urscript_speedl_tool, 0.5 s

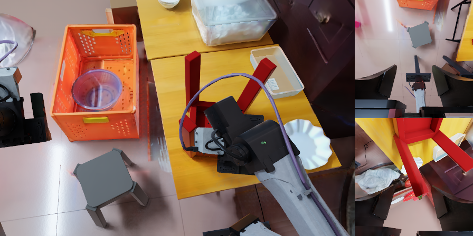R 225 594 256, 26 85 45, 2 -47 88, 87. L -312 543 237, -6 89 45, 99 -2 16, 87. Camera 854, 4 88 48, 100 -5 0

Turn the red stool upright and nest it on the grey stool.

speedl(in_tool([0.033, -0.045, 0.078, -0.03, -0.26, -0.62]), a=5) # right
rq_move(0) # right
speedl(in_tool([0.000, 0.000, 0.000, 0.00, 0.00, 0.00]), a=5) # left
rq_move(0) # left
